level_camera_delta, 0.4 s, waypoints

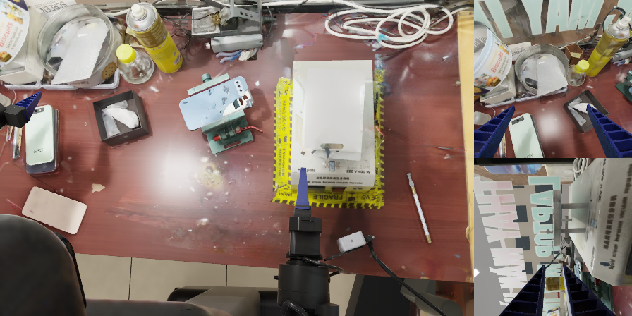R 34 719 138, 12 0 99, 1 100 0, 27. L -517 645 304, 22 61 76, 96 -2 -27, 103. Camera 883, -12 97 23, 99 13 0

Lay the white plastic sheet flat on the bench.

R503500515500500500499
